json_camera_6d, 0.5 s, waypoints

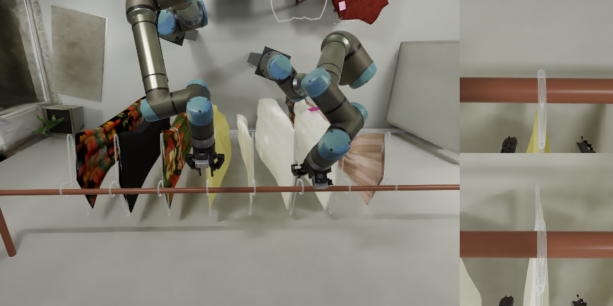R 277 82 1013, -2 35 93, -100 1 -2, 38. L -87 71 1011, -1 65 76, -100 0 -2, 38. Camera 2011, 2 36 -93
{"right": {"position": [0.277, 0.082, 1.013], "rotation": [0.014, 0.935, -0.354, -1.000, 0.006, -0.024], "gripper": 0.038}, "left": {"position": [-0.087, 0.071, 1.011], "rotation": [0.014, 0.759, -0.651, -1.000, 0.005, -0.016], "gripper": 0.038}}

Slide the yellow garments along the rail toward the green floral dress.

{"done": true}
